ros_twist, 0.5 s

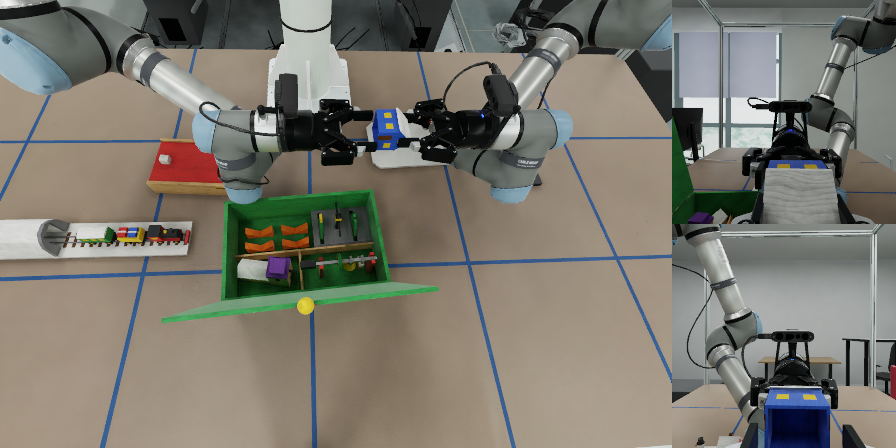R 414 121 272, 1 100 0, 100 -1 0, 73. L 412 175 271, -1 -100 0, -100 1 1, 57. Camera 804 7 707, -41 7 -91, 6 100 5

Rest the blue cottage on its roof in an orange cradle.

right_twist: {linear: {x: -0.001, y: 0.009, z: 0.000}, angular: {x: 0.00, y: 0.00, z: 0.00}}
right_gripper: {position: 0.074}
left_twist: {linear: {x: 0.000, y: 0.001, z: -0.001}, angular: {x: 0.00, y: 0.00, z: 0.00}}
left_gripper: {position: 0.017}
